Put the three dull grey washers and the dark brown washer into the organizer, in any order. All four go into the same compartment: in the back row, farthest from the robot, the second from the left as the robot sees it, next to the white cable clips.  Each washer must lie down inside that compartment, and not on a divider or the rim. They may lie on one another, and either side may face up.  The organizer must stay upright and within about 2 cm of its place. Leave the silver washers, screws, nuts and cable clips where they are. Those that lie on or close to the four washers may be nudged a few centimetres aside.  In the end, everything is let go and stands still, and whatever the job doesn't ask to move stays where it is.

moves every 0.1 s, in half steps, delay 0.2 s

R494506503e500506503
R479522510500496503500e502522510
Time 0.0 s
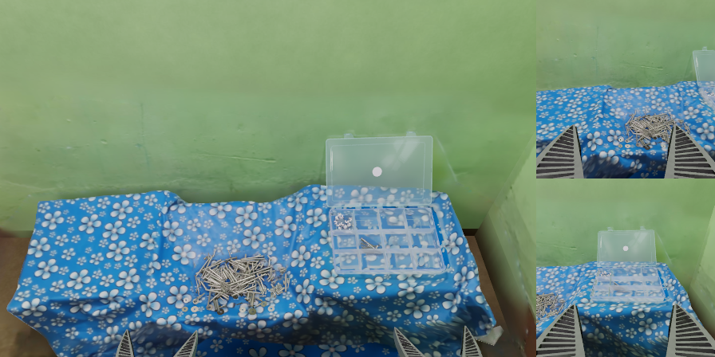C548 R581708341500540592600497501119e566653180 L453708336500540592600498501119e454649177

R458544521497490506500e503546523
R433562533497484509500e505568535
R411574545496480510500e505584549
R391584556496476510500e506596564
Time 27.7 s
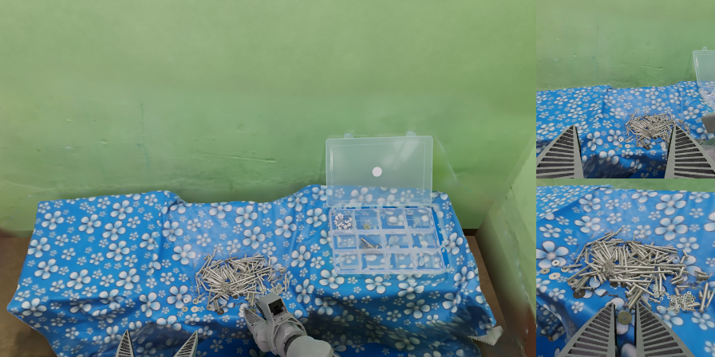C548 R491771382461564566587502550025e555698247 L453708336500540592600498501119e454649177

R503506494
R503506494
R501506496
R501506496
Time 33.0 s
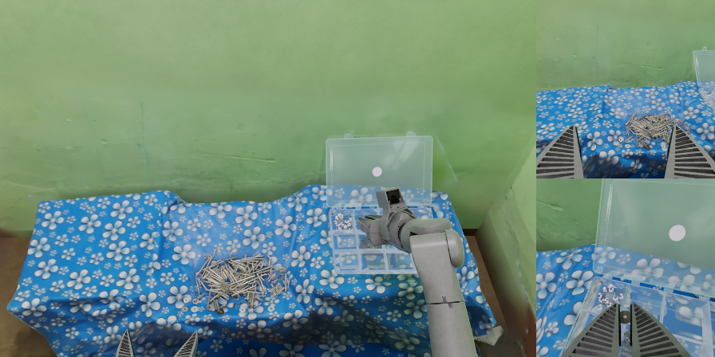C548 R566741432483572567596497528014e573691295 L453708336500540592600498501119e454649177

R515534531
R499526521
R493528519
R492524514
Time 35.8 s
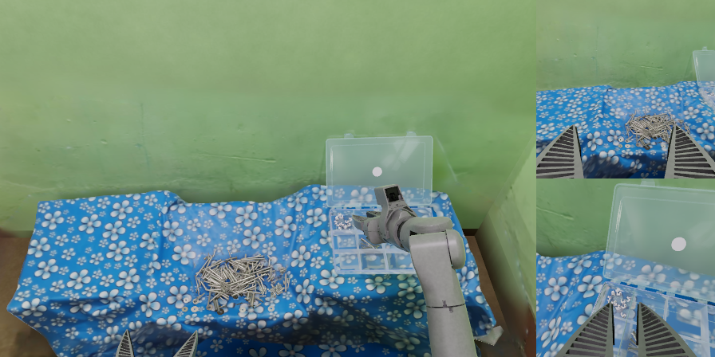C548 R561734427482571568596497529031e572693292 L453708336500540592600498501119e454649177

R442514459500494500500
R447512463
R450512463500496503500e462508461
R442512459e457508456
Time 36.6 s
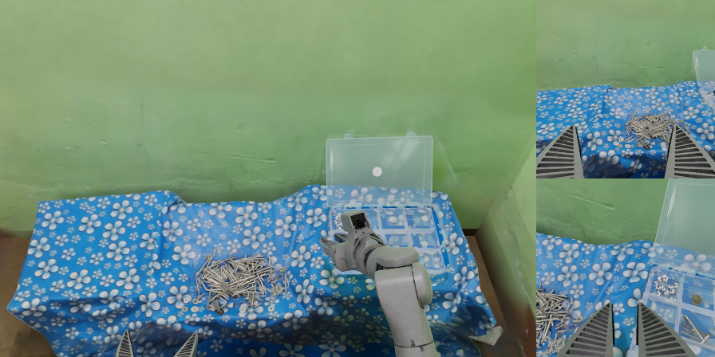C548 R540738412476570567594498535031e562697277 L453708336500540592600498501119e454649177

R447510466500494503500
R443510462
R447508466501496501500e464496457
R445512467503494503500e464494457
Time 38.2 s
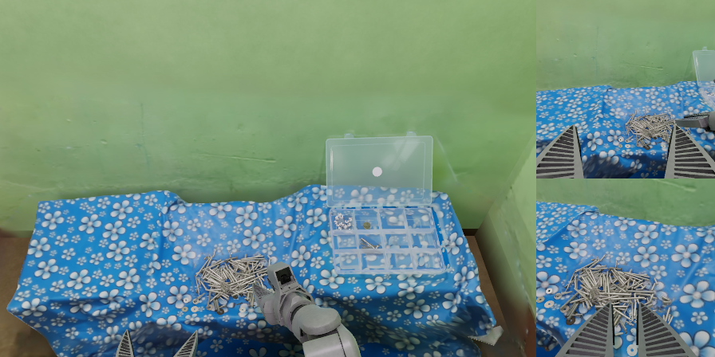C548 R497750387467567566589500545031e543694250 L453708336500540592600498501119e454649177

R439530475501494501500
R439524475500494503500e504502493
R440528479500494503500e507504501
R446532487501494501500
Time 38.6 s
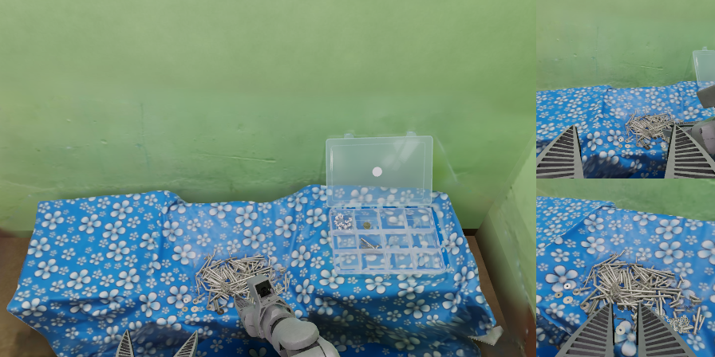C548 R486756383464567565588500547031e543694248 L453708336500540592600498501119e454649177

R449528487
R463514492
R470514502e513508521
R475518509e518512528
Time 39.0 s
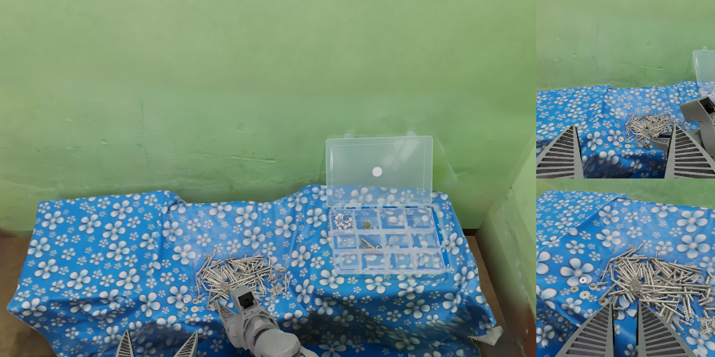C548 R477762380463566565587500550031e543694248 L453708336500540592600498501119e454649177

R488520516
R485514510
R483510506
R485506507e512506520
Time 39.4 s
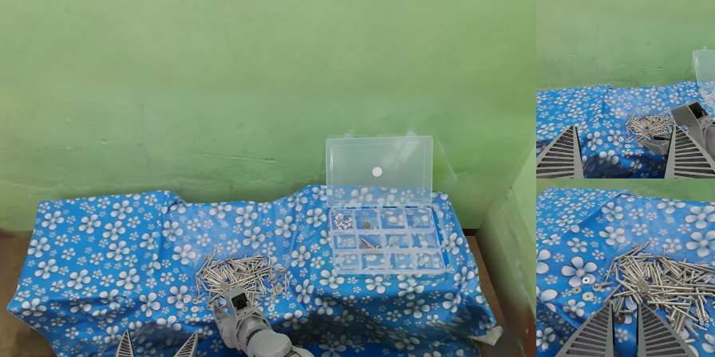C548 R473766381462566565587501550031e545695252 L453708336500540592600498501119e454649177

R486506506e516508521
R495508509
R492508506
R487508505
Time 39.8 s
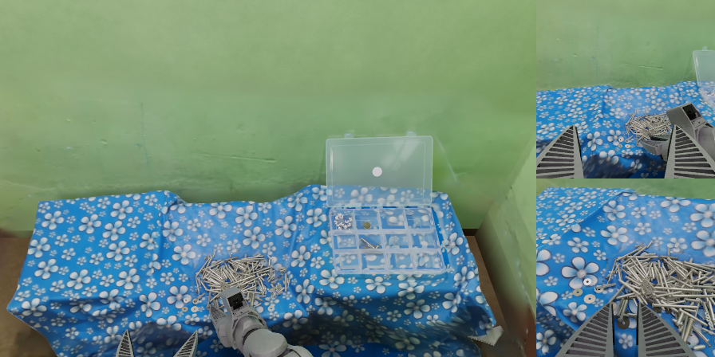C548 R471768382462566565587501550031e546695254 L453708336500540592600498501119e454649177

R489504503e510504512
R492498500e510504510
hold
hold
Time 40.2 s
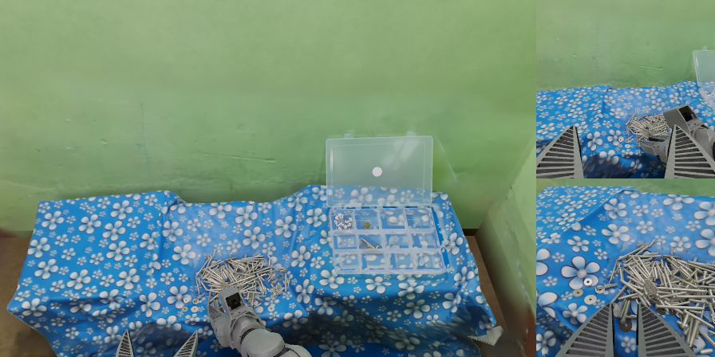C548 R470769383462566565587501550031e546695256 L453708336500540592600498501119e454649177

hold
hold
hold
hold
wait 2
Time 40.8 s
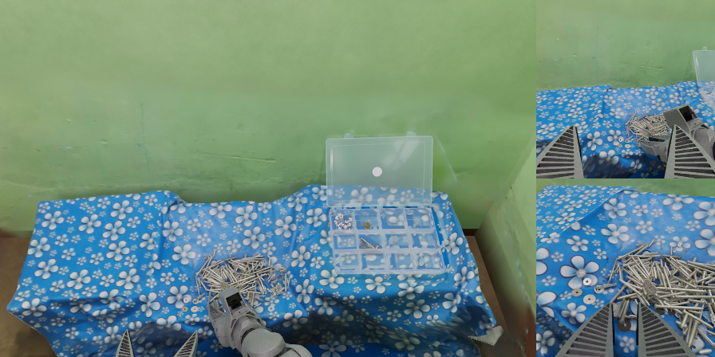C548 R470769383462566565587501550031e547696256 L453708336500540592600498501119e454649177

R501506496500498500494
R504512493500498500494
R503514491
R500514489
R501516487e517508500
R502516486e518508501
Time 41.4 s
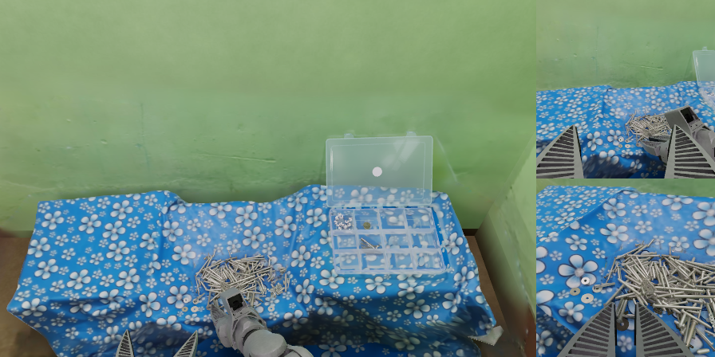C548 R470770383462566565586501550025e548696256 L453708336500540592600498501119e454649177

R511514494
R510514493
R510512496
R508512494
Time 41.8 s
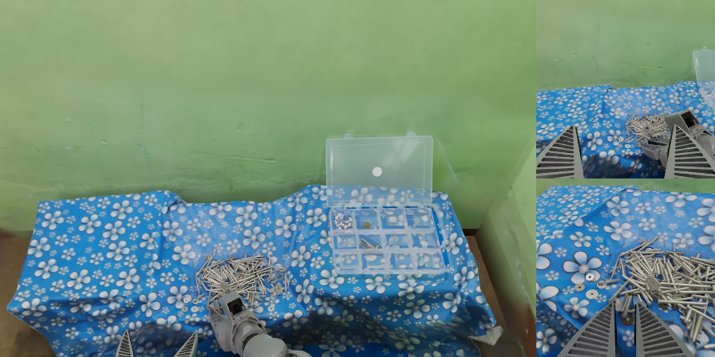C548 R470771381460565565586502551025e550697256 L453708336500540592600498501119e454649177

R508512494
R508512494
R508512494
R508512494
R508512494
R508512494
R508512494497502500500
R508512494
R507512493497504500500
R507512493496504502500
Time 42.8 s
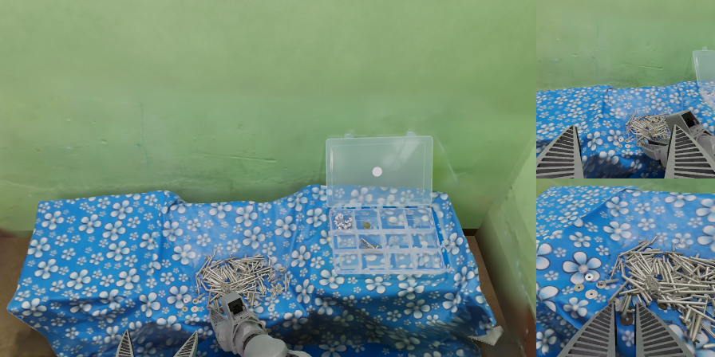C548 R470771381460565565586502551025e550697256 L453708336500540592600498501119e454649177

R507512493e509502503
R507510493494502500500e510504504
R508510494
R507510496497502500500
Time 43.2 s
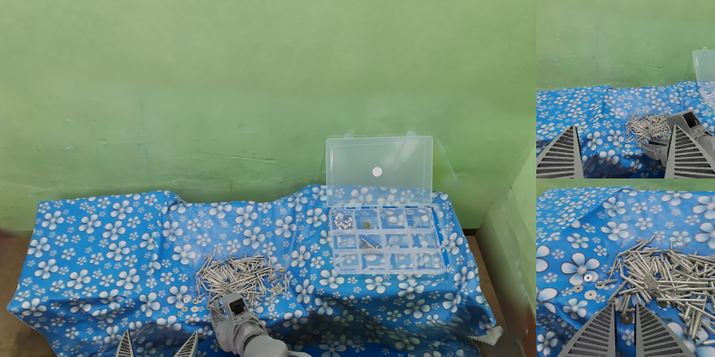C548 R470771381460565565587504549025e550697256 L453708336500540592600498501119e454649177

R506510494
R506510494496504502500
R506510494
R506510494e509502503
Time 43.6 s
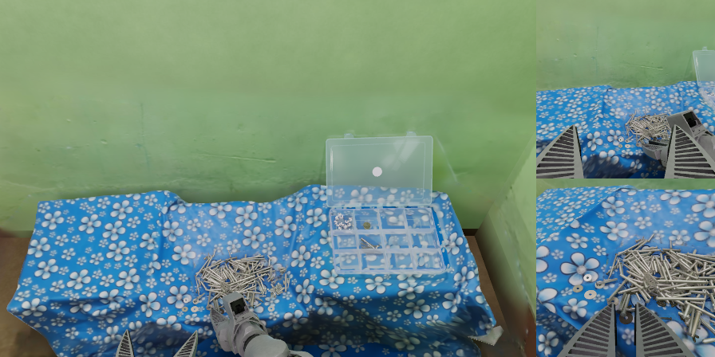C548 R470771381461565565588505548025e551697256 L453708336500540592600498501119e454649177

R500500500500500500500
hold
R500500497
hold
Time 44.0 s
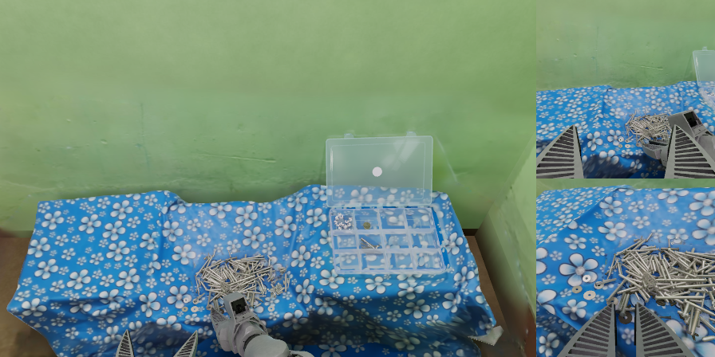C548 R470771381461565565588506547025e552698256 L453708336500540592600498501119e454649177

hold
R501506496
R504508493
R503506494
R501506496
R501506496
R501506496
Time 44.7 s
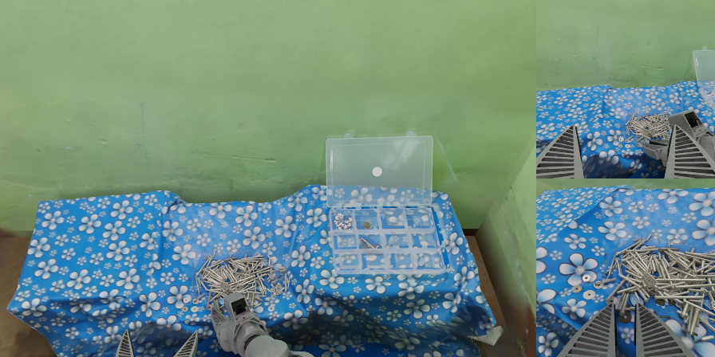C548 R471771381461565565588506547025e552698256 L453708336500540592600498501119e454649177

R501506496
R501506496
R501506496
R501506496
R501504496
R500504497
R500504497500500500483
R501504496500500500483
R501504496
R500504497
R500504497
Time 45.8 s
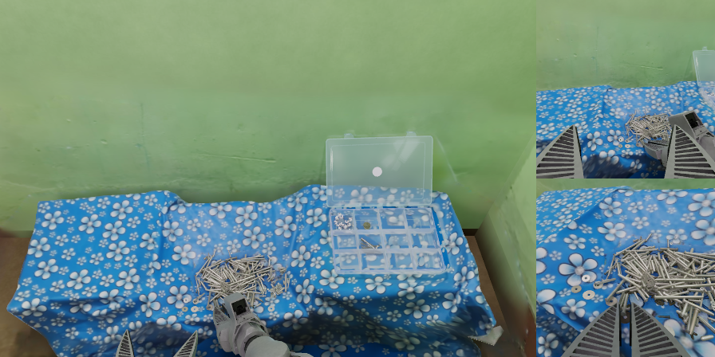C548 R471771381461565566588506547012e552698256 L453708336500540592600498501119e454649177

R500504497499500499505
R500504497
R501504496
R501504496
R500504497
R498504496
R501504496
R505502486
R511498474
R522462483
R530428498
R551424521500504500500
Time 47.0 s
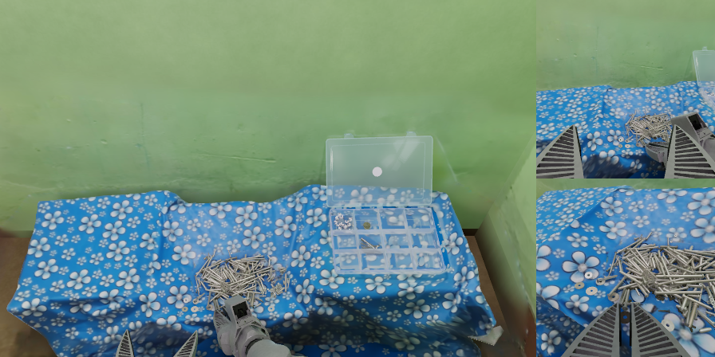C548 R471771379461565565588506547012e553698254 L453708336500540592600498501119e454649177

R572440535499506499500
R570458537
R562466537501504499500
R555472533
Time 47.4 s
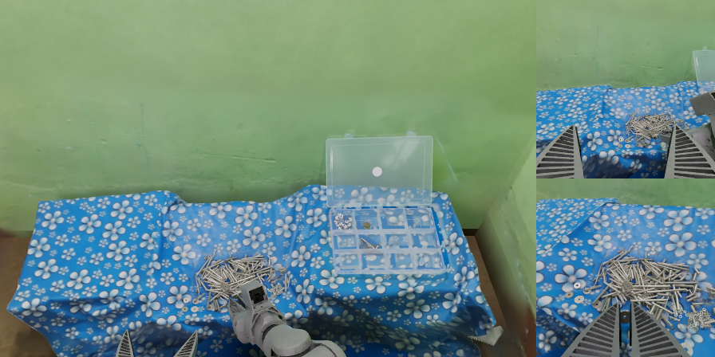C548 R483758382463567565589506545012e556699254 L453708336500540592600498501119e454649177

R552472533500504497500
R557470535
R553470534501504499500
R556472534
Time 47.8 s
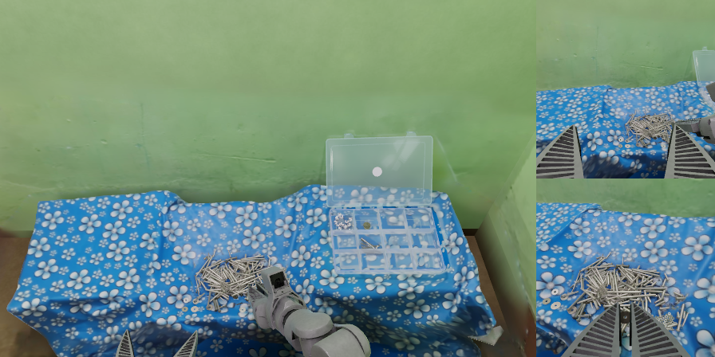C548 R495753388466568565590504542012e559700258 L453708336500540592600498501119e454649177

R556470534501504499500
R553472534
R550472531500504500500
R560470535500504497500
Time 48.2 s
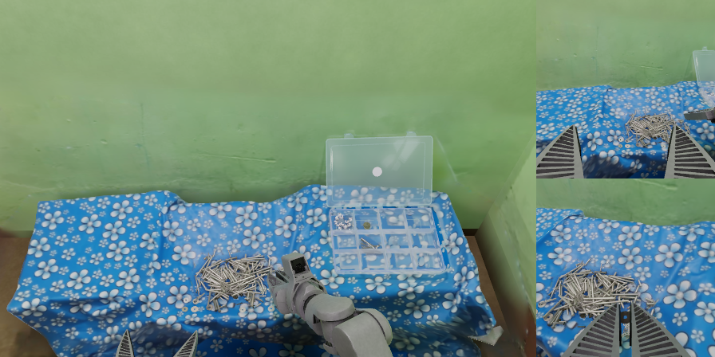C548 R507749394469568566592503540012e563700263 L453708336500540592600498501119e454649177

R553470534
R553472537501504499500
R557474538
R552476536501504499500
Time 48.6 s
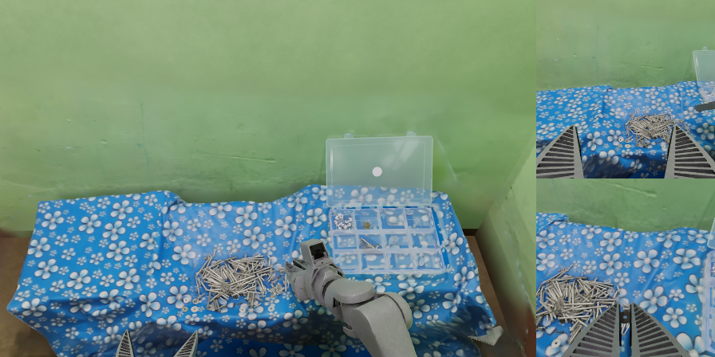C548 R518745400472569567593502537012e566700268 L453708336500540592600498501119e454649177

R555482538
R558486541499504499500e534492543
R556488540
R560488544501504496500
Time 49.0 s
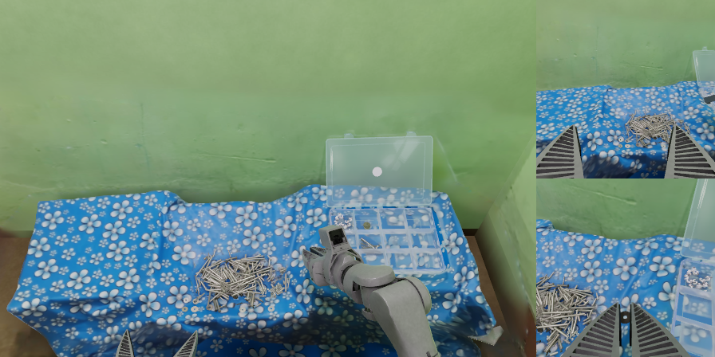C548 R529742407473569567594502535012e570699274 L453708336500540592600498501119e454649177

R562492545501504496500
R555490544
R553490545501504499500
R558490547
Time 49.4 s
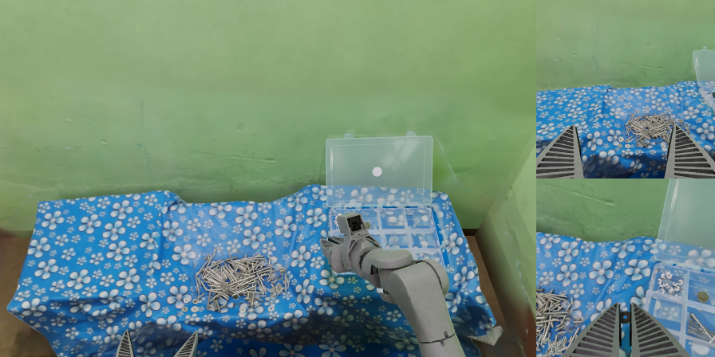C548 R539741413477570567594500533012e576698281 L453708336500540592600498501119e454649177

R555490544501504499500
R556488545500504497500
R556488548500504500500e535478539
R555486547501504499500e536478535
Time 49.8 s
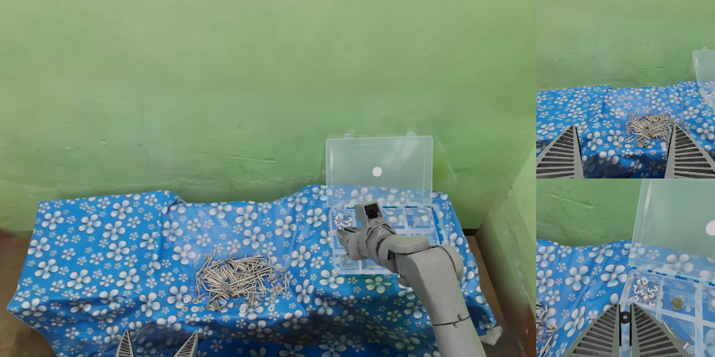C548 R552741422479571567595499531012e582695288 L453708336500540592600498501119e454649177

R565490548501506496500
R561494550501506496500
R552494544
R538516542
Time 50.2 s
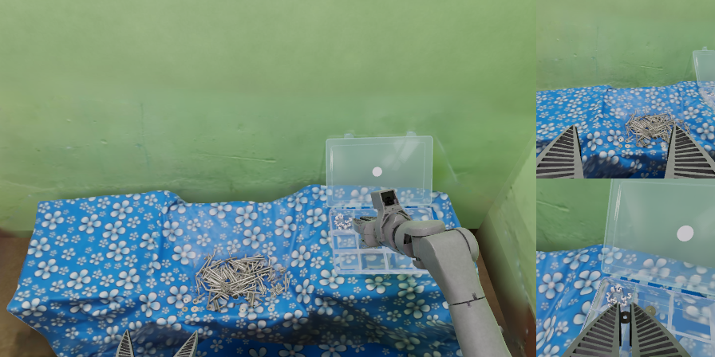C548 R563741430482572567596498528012e587691294 L453708336500540592600498501119e454649177

R531540543
R522536535
R512528525
R503532520
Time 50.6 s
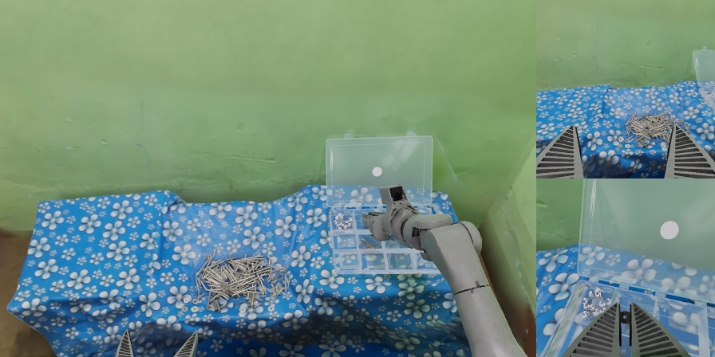C548 R569747438483572567596498527012e589688299 L453708336500540592600498501119e454649177

R498528514
R496516513
R496506510501502499514
R499502507501502499509
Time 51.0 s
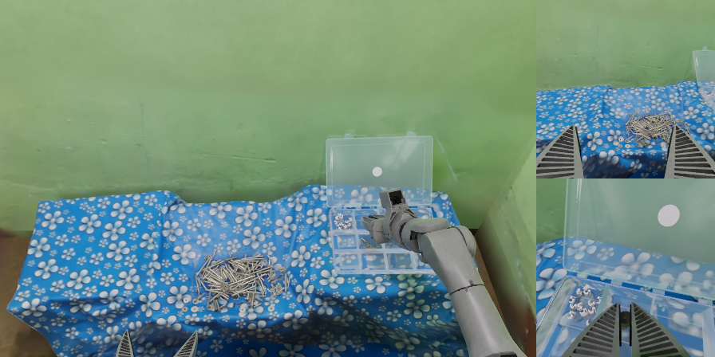C548 R571753440484572568596497526012e588687300 L453708336500540592600498501119e454649177

R503456494
R508412483
R509392473501500501515
R511396466500498500515
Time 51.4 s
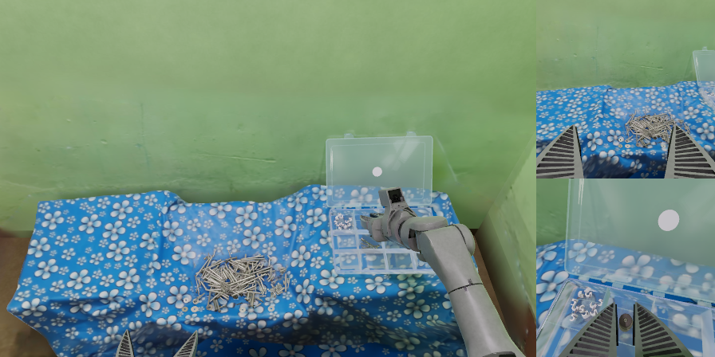C548 R570752440484572568597497526021e588687300 L453708336500540592600498501119e454649177

R508440477501498499508
R503480494
hold
hold
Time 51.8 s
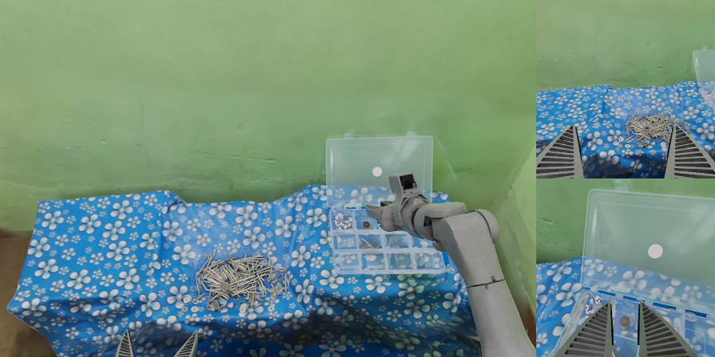C548 R572733435484571568596497527034e592687299 L453708336500540592600498501119e454649177

hold
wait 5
R474504484499498501488
R450508469500494503488
R443512465500492503495
